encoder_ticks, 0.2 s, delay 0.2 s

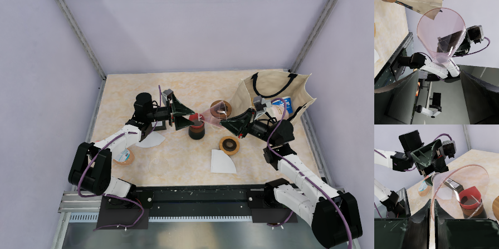R joints 16 51 23 43 -47 35, 230 -96 279, 44 88 17, 84 -33 -42, 4. L joints -21 82 45 28 58 -86, 269 29 256, 18 -98 -8, 8 -7 99, 66. Camera -172 16 942, 51 4 -86, 0 -100 -4
2234,2627,2309,2540,1518,2450,4,1805,2985,2565,2367,2708,1072,66

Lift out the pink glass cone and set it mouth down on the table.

2235,2626,2310,2532,1519,2449,0,1772,3007,2582,2390,2668,1057,66
